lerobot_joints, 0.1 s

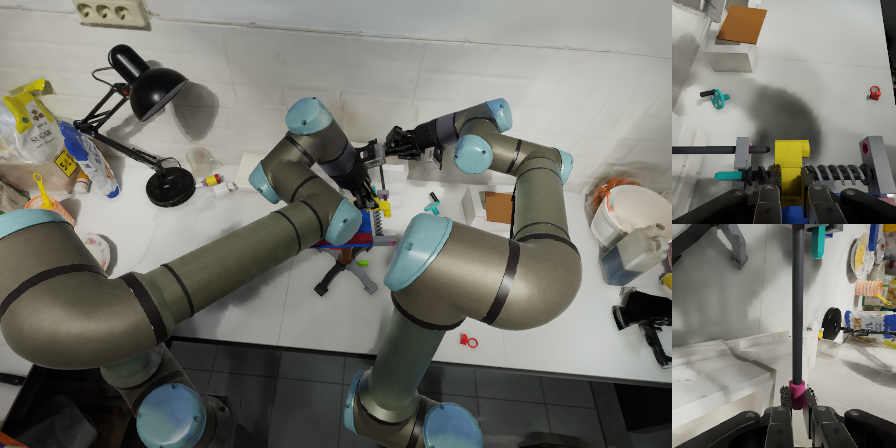R joints 71 -72 90 -101 -38 -22, 664 -132 284, 19 77 -61, -10 63 77, 12. L joints 47 -86 101 -129 -107 -142, 478 -106 304, 8 -48 -88, -99 -10 -3, 17. Camera -96 -38 1053, 56 2 -83, 6 -100 2
{"right_j1.pos": 70.9, "right_j2.pos": -72.2, "right_j3.pos": 89.6, "right_j4.pos": -101.0, "right_j5.pos": -38.0, "right_j6.pos": -22.2, "right_grip.pos": 14, "left_j1.pos": 46.7, "left_j2.pos": -86.1, "left_j3.pos": 100.6, "left_j4.pos": -128.9, "left_j5.pos": -106.7, "left_j6.pos": -141.5, "left_grip.pos": 19}

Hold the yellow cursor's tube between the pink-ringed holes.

{"right_j1.pos": 70.7, "right_j2.pos": -72.6, "right_j3.pos": 90.1, "right_j4.pos": -100.9, "right_j5.pos": -38.1, "right_j6.pos": -22.5, "right_grip.pos": 0, "left_j1.pos": 46.7, "left_j2.pos": -86.1, "left_j3.pos": 100.6, "left_j4.pos": -128.8, "left_j5.pos": -106.7, "left_j6.pos": -141.5, "left_grip.pos": 0}
